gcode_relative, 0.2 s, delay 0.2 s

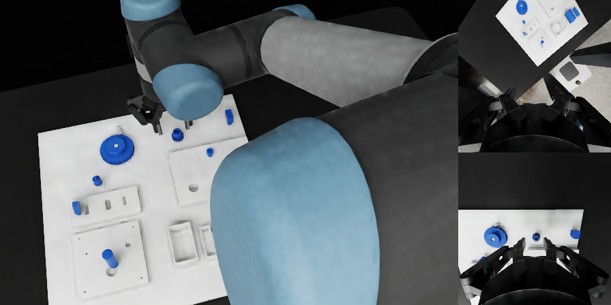R 629 -42 58, -1 0 -100, -5 -100 0, 42. L 326 249 324, 1 1 -100, -69 -73 -2, 85. Camera 149 6 757, 48 -16 -86, -30 -95 1

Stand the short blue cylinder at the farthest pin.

T1 G91 G1 X-0.5 Y0.5 Z0.0
T2 G91 G1 X0.0 Y0.0 Z0.0 A0.0 B0.0 C0.0 S85.0
